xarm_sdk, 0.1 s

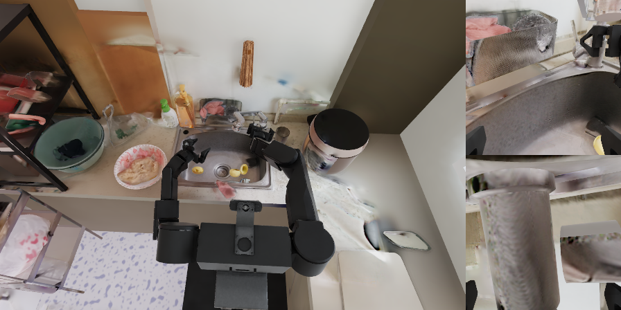R 732 -105 75, 93 -19 -30, 24 96 14, 96. L 558 210 121, 80 -59 -15, -59 -80 -1, 87. Camera -183 35 1170, 55 1 -84, 4 -100 1
right.set_servo_cartesian([731.9, -104.8, 75.4, 155.4, 70.6, 142.9])
right.set_gripper_position(816)
left.set_servo_cartesian([557.6, 210.3, 121.2, -175.4, -81.3, -41.0])
left.set_gripper_position(739)

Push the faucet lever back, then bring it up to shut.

right.set_servo_cartesian([732.8, -96.8, 79.0, 153.6, 71.2, 141.7])
right.set_gripper_position(825)
left.set_servo_cartesian([558.6, 210.4, 123.0, -175.6, -81.5, -40.9])
left.set_gripper_position(751)
